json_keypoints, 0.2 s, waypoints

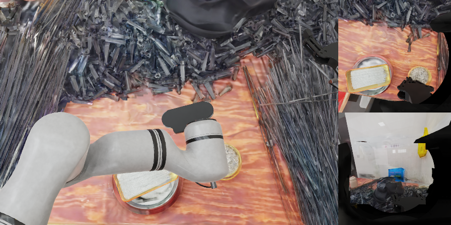R 516 -314 250, 92 27 -29, 28 -96 -2, 62. L 261 -91 56, 2 -11 -99, 26 -96 11, 3. Camera 159 -5 908, 27 1 -96, 2 -100 0
{"right": {"points": [406.5, -346.6, 285.5, 505.0, -274.5, 251.3, 527.8, -353.2, 249.3]}, "left": {"points": [257.9, -78.3, 175.7, 263.7, -102.3, 57.7, 257.9, -80.4, 55.2]}}

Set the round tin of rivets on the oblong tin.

{"left": {"points": [258.3, -59.7, 196.7, 264.6, -82.1, 78.5, 259.4, -62.9, 76.3]}}
